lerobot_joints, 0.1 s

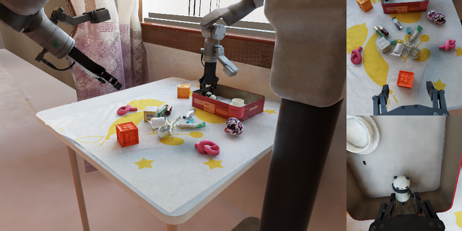R joints 87 25 -126 -73 -19 -27 44, 459 -159 45, 6 -1 -100, 8 100 -1, 35. L joints -69 76 85 -78 -42 -9 -78, 383 327 199, 1 -71 -71, -100 -2 1, 72. Camera -225 623 384, 70 -60 -40, -65 -76 0
{"right_j1.pos": 87.3, "right_j2.pos": 25.0, "right_j3.pos": -126.1, "right_j4.pos": -73.2, "right_j5.pos": -19.5, "right_j6.pos": -26.9, "right_j7.pos": 44.3, "right_grip.pos": 49, "left_j1.pos": -69.3, "left_j2.pos": 76.1, "left_j3.pos": 84.8, "left_j4.pos": -78.2, "left_j5.pos": -42.5, "left_j6.pos": -8.6, "left_j7.pos": -77.9, "left_grip.pos": 100}

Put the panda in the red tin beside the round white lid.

{"right_j1.pos": 86.3, "right_j2.pos": 24.3, "right_j3.pos": -126.2, "right_j4.pos": -71.7, "right_j5.pos": -19.9, "right_j6.pos": -27.1, "right_j7.pos": 43.7, "right_grip.pos": 35, "left_j1.pos": -69.3, "left_j2.pos": 76.1, "left_j3.pos": 84.8, "left_j4.pos": -78.2, "left_j5.pos": -42.5, "left_j6.pos": -8.6, "left_j7.pos": -77.9, "left_grip.pos": 100}
